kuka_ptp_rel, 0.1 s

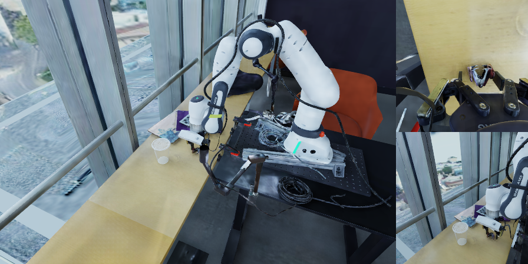R joints 11 47 -1 -125 -4 171 109, 503 98 19, 0 0 -100, 100 -8 0, 66. Camera 87 993 935, 33 -71 -62, -91 -42 0

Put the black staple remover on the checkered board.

PTP_REL {A1 0.03, A2 0.00, A3 -0.02, A4 0.00, A5 0.07, A6 -0.01, A7 -0.08}
GRIP(66.2)
